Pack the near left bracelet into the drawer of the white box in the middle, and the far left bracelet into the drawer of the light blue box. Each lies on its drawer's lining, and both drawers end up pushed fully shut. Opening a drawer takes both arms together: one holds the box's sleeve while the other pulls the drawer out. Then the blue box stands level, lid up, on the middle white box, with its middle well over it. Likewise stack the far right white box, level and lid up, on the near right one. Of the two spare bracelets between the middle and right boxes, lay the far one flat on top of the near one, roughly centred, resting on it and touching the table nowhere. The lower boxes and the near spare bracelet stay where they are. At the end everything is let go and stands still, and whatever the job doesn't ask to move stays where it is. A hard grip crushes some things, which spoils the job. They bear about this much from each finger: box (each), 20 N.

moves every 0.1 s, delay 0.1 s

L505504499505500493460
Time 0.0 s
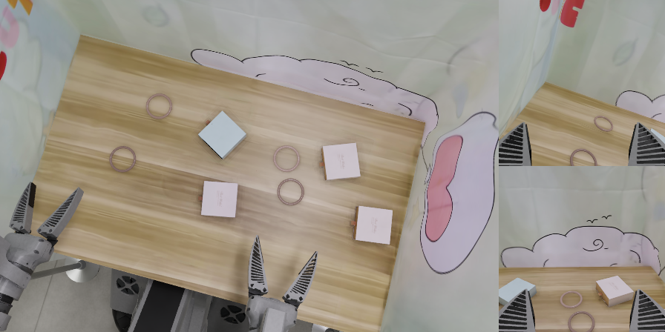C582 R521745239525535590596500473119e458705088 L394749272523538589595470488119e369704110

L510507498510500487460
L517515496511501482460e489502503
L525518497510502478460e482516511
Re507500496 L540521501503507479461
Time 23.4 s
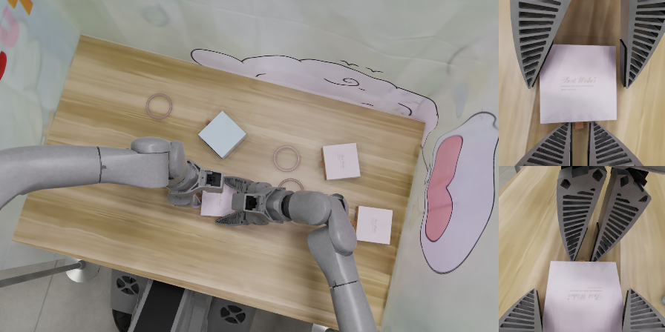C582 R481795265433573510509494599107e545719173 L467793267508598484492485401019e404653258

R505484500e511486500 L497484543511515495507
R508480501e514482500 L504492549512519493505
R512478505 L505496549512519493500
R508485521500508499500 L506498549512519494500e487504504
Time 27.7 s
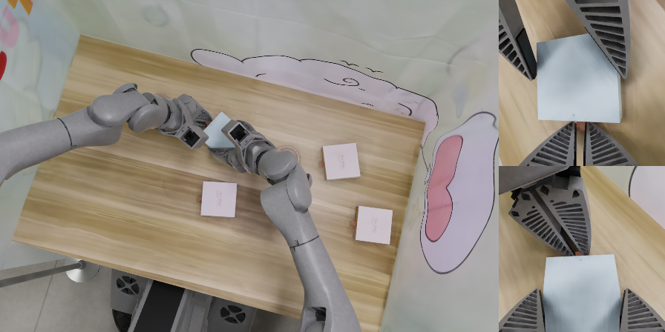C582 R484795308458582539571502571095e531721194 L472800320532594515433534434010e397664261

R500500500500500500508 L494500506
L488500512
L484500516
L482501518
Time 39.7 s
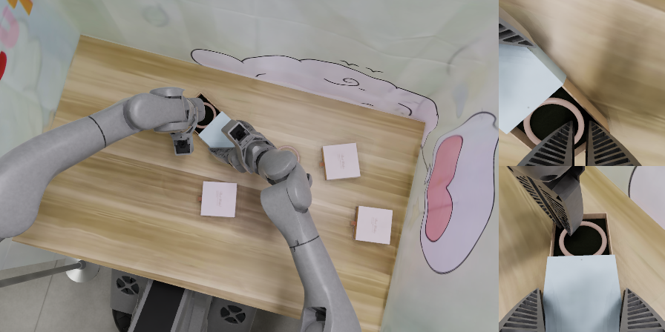C582 R484795308458582540571502571094e531721194 L461796324499597523400500493013e414664255

hold
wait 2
L500488500
L500476500
L498480508499492494509
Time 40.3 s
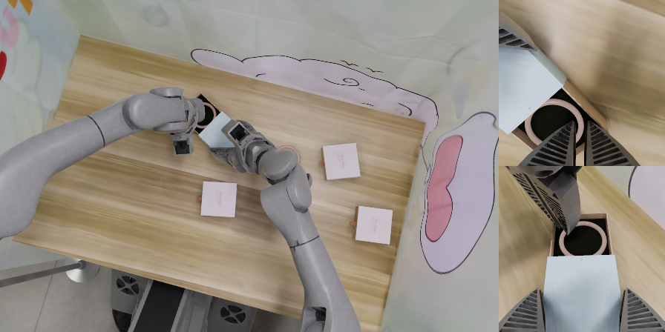C582 R484795308458582540571502571094e531721194 L461793323499597522400500493011e413662256

L495492514496484488509
L490499517494479486506
L489502517494478486500
L488503517494478486500
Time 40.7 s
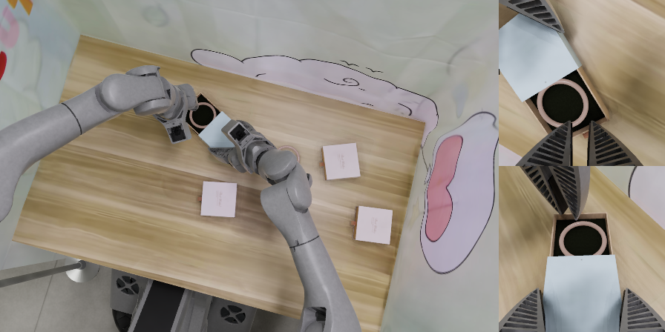C582 R484795308458582540571502571094e531721194 L461789327510598517405515471019e405660259

L488503516494478486500
L488503516494477486500
L488504516493477485500
L490517511495484490500e481522503
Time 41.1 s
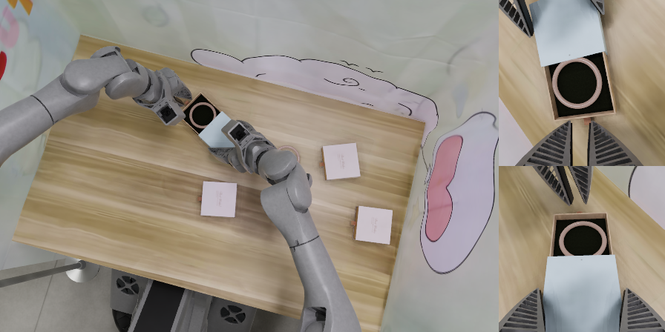C582 R484795308458582540571502571094e531721194 L459789333526596513424529442019e395664261

L491530507497490495500
L498527494498495498500
L507512488
L515502484
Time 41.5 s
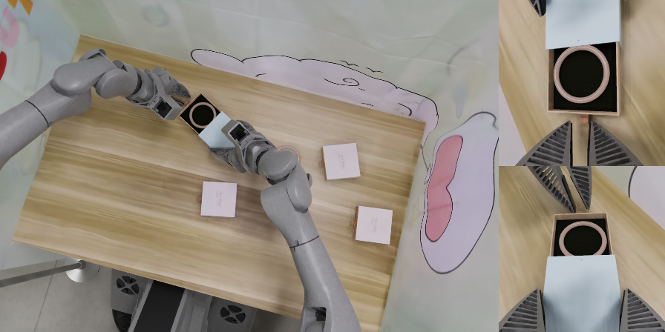C582 R484795308458582540571502571094e531721194 L458796334532594513434532432019e391670262

L519499484
L522499481
L522499480
L522499480
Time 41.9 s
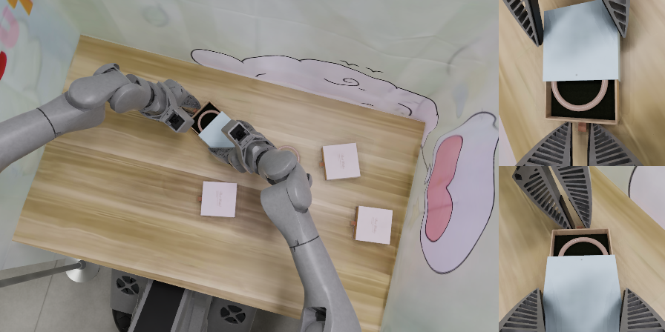C582 R484795308458582540571502571094e531721194 L465797327532594513434532432019e390668262

L522499481
L516500486
L511499491
L506499497
